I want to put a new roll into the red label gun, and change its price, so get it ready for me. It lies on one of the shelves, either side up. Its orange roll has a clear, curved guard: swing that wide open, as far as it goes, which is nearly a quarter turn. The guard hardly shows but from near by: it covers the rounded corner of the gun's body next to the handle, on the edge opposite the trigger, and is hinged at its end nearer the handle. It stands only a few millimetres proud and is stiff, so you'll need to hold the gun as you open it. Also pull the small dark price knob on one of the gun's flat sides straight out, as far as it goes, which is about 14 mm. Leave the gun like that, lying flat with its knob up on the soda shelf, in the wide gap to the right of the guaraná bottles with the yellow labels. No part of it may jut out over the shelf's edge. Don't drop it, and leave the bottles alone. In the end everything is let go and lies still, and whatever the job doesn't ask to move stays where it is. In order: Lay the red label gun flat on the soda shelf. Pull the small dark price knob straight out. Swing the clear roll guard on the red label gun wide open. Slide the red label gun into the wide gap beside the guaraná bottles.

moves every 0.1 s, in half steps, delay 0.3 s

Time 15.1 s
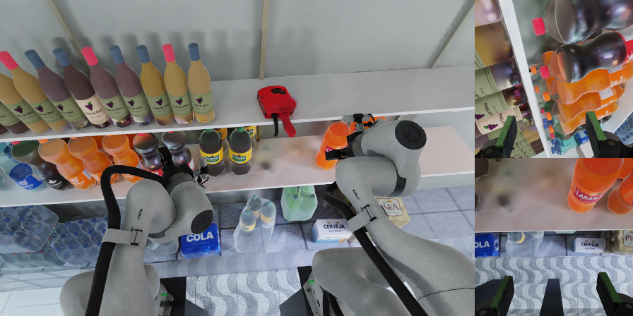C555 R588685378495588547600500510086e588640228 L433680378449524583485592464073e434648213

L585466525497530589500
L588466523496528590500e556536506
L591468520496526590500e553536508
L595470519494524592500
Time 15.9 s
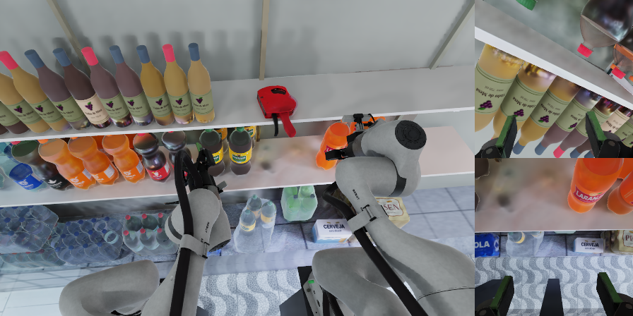C555 R588685378495588547600500510086e588640228 L457675383468494595415546474073e446656214

L613482511494508595500
L620488510494506595500
L623490510494504595500
L627496509495502596500
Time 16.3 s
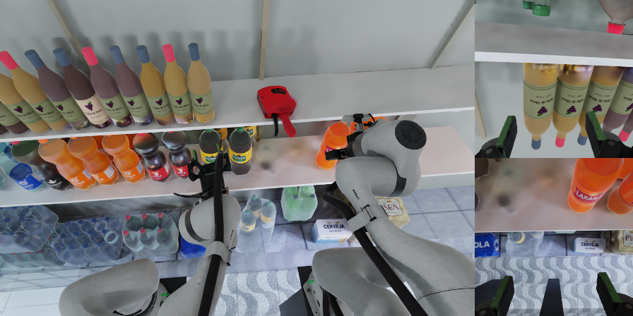C555 R588685378495588547600500510086e588640228 L474673384482485597402497481073e451658216

L628498511495500596500
L635504512495498596500
L638506513497498595500
L645510514497496592500
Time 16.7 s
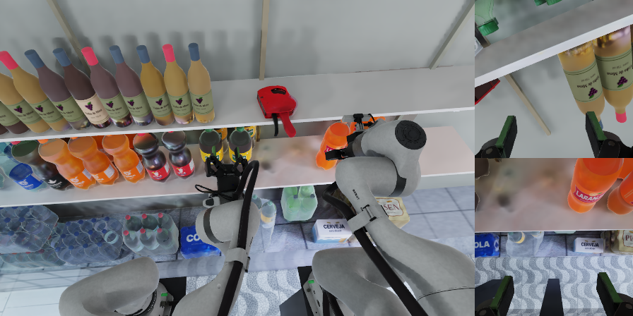C555 R588685378495588547600500510086e588640228 L490673383491483598411457484073e455660218

L646514516497496592500
L651516517498496591500
L653518520500494589500
L656520520503494589500
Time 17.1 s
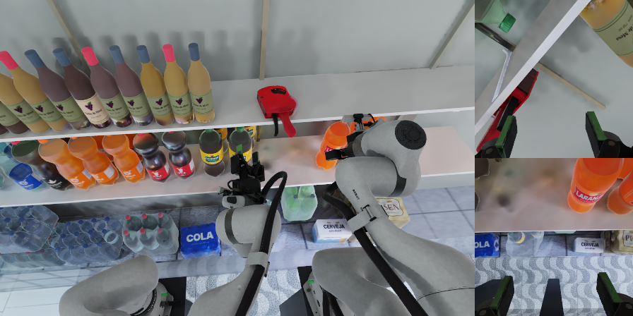C555 R588685378495588547600500510086e588640228 L513675383501481598447417484073e460659223

L657522522503496589500
L612514520503496562500
L567504517501496534500
L528496513499496514500
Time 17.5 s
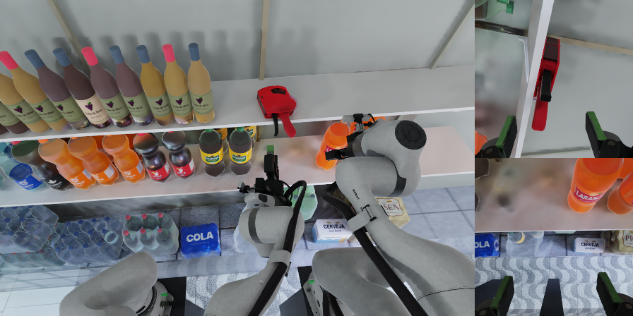C555 R588685378495588547600500510086e588640228 L535680384509482598489402483073e466659229

L512494508500496506500
L507496505
L507496505
L504498504
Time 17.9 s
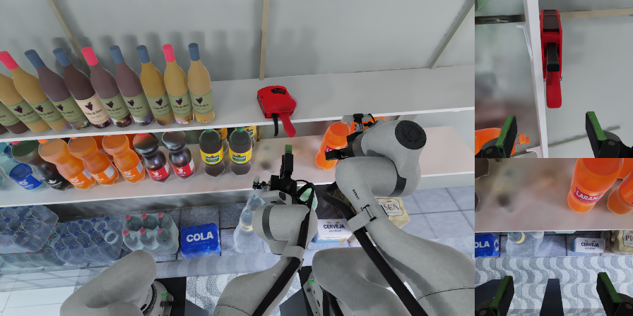C555 R588685378495588547600500510086e588640228 L541680385511482598500402482073e469659233

L503500506
L501502504
hold
hold
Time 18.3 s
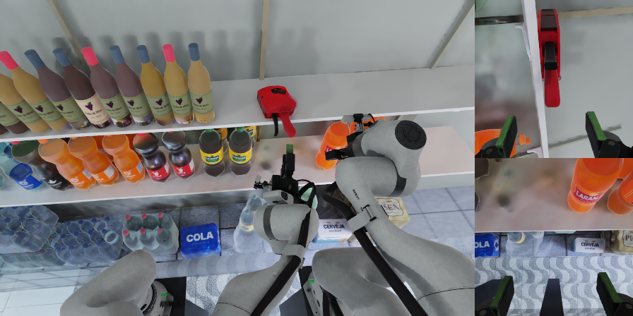C555 R588685378495588547600500510086e588640228 L541679386510482598500402482073e469658234

hold
hold
hold
hold
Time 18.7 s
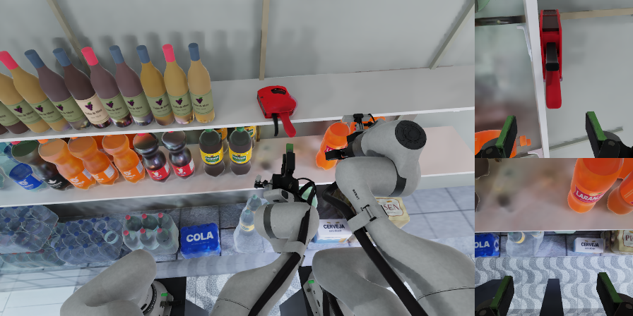C555 R588685378495588547600500510086e588640228 L541680386509483598500402483073e469657236

hold
L502492526
L505486550500500500500
L508482574
L513484588496502501500
L516492569497504503500
L520494560496506504500
L522498548496506504500
L522498539496508504500
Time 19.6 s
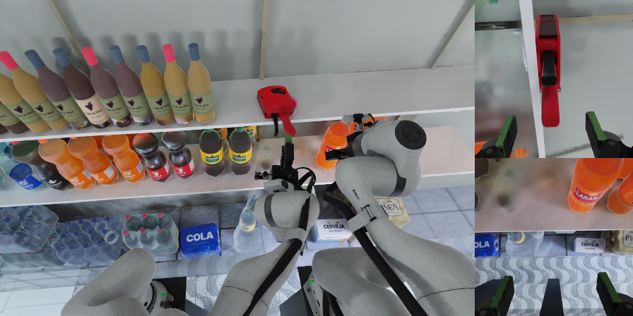C555 R588685378495588547600500510086e588640228 L540676397506483598499402483073e473657242

L521500538497508506500
L518502535498506504500
L517504531497506503500
L514506522497506503500
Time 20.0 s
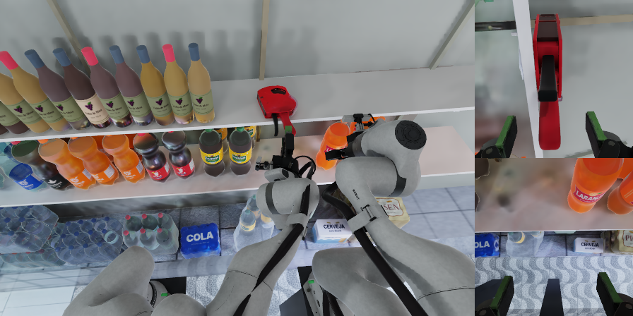C555 R588685378495588547600500510086e588640228 L542675404506483598499401483073e476657248

L515506519497508503500
L515506519498508504500
L513506520498508504500
L514506522497506503500
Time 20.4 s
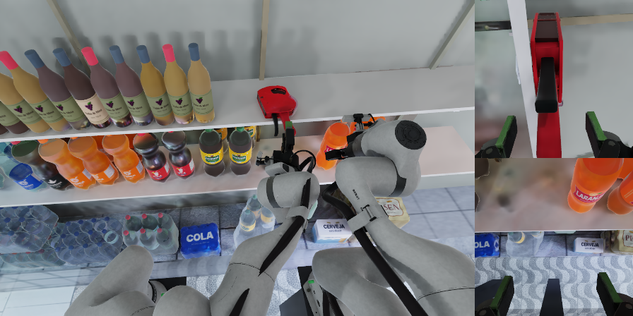C555 R588685378495588547600500510086e588640228 L542674408506483598499401483073e477657252

L513508518497506503500
L514508512497506503500
L512510508497506503500
L511510503497506503500
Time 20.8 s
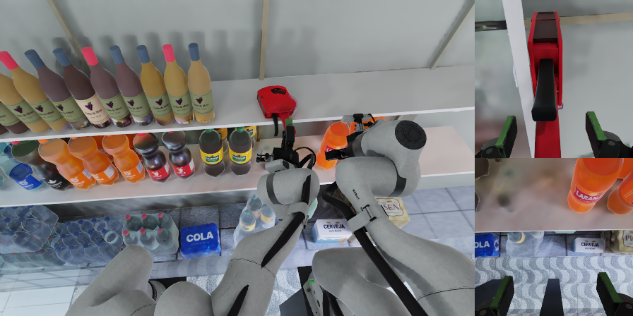C555 R588685378495588547600500510086e588640228 L542674410506483598499401483073e478657253

L511510503497506503500
L510512502497506503460
L508508503498506504460
L506504503500504503460
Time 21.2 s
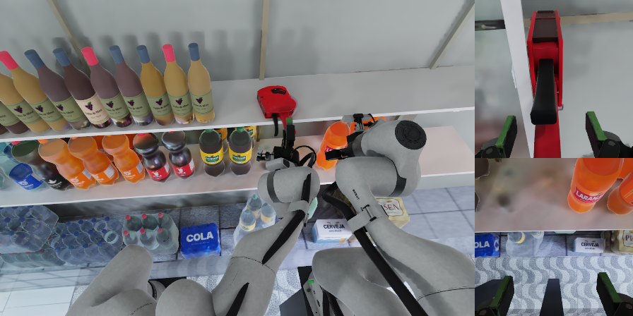C555 R588685378495588547600500510086e588640228 L543674411507484598499401484073e478657254

L501500501501502499460
L500498500501502499460
L501498499501502499460
L499496499501500499468
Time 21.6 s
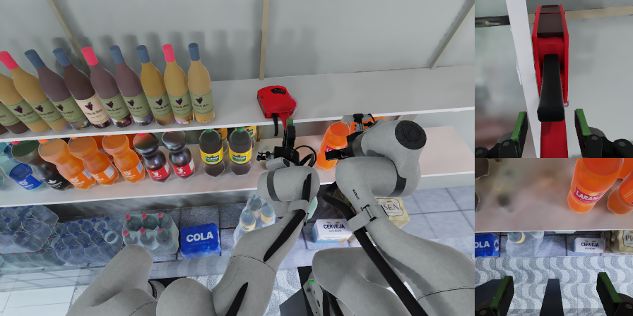C555 R588685378495588547600500510086e588640228 L544675411509485599501401485042e478658255

L499500499500500500475
L499500499500500500475
L499500499500500500475
L499500499
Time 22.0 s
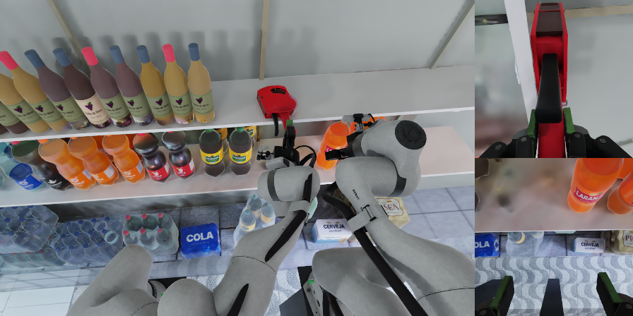C555 R588685378495588547600500510086e588640228 L544675411509484598501401484025e479658255

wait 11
L499484499
L499470499
L497456484
L496444471
L492452440
L489468413
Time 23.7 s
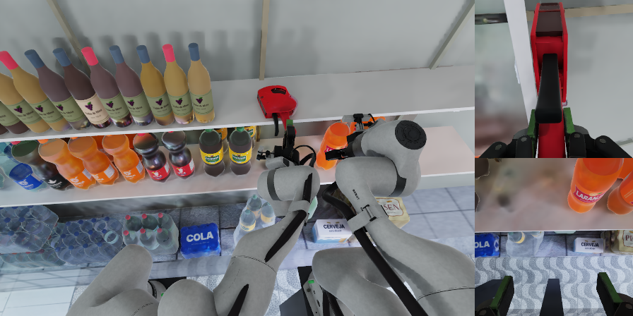C555 R588685378495588547600500510086e588640228 L544674411510485598500401485025e478658254

L483484392499494501490
L478492380500492503490
L470496357501490501490
L463500337503490503490
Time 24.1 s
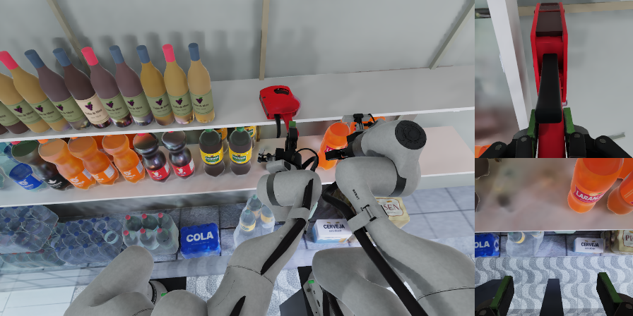C555 R588685378495588547600500510086e588640228 L546670398513485598499401485025e473656244

L458504322501490504490
L454508315501490504490
L450516316500492506490e368478399
L447522319500494506490e364482413
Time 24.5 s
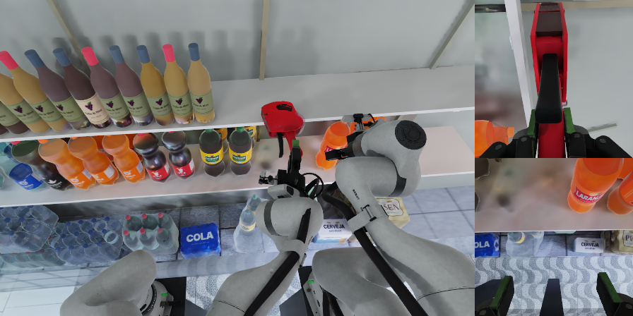C555 R588685378495588547600500510086e588640228 L545672373513484598497401484025e460654228

L444528324500496506490
L443532327501498507490
L440548336501506507490
L437560341502512509490
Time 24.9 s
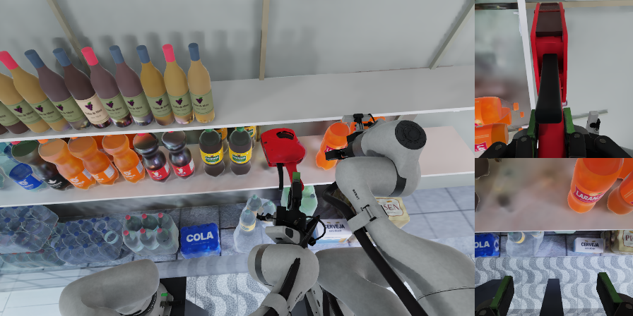C555 R588685378495588547600500510086e588640228 L542676347516484598496401485025e444653215

L438564384482514501490
L441560423462512491490
L452548468440508481490
L465548497422506479490
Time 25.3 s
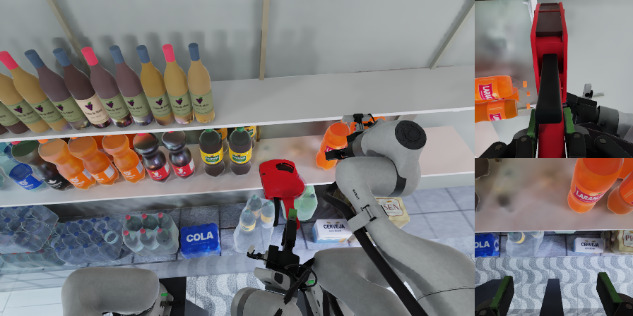C555 R588685378495588547600500510086e588640228 L537685321526487596496401488025e424651208

L473552511409504480490
L478560514405502481490
L482568513405502484490
L487572509406502485490
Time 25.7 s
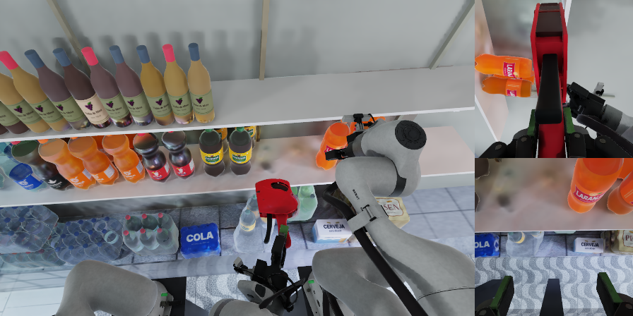C555 R588685378495588547600500510086e588640228 L532688316533512594481404519025e409643213

L490570509409498486490
L491568511410494484490
L494568517417484480490
L496568522425474476490e510448618
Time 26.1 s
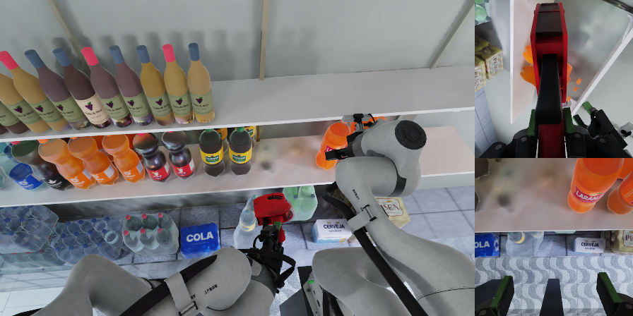C555 R588685378495588547600500510086e588640228 L529695319537549579467428561025e402628230

L499566528437458476490e530462589
L500562530446446473490
L506554530456434472490
L510544534466426474490
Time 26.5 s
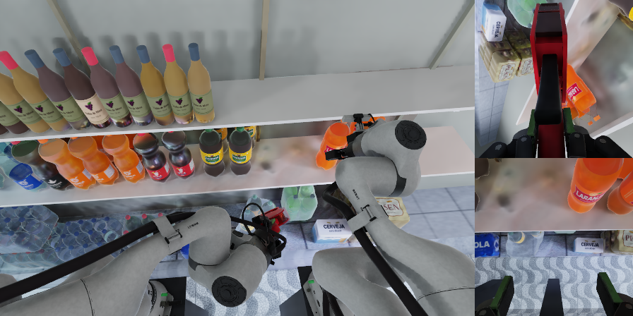C555 R588685378495588547600500510086e588640228 L526705325536573558444467576025e402619246

L511538542474420477490
L509536546481416479490
L510536547485412481490
L512534549488412481490
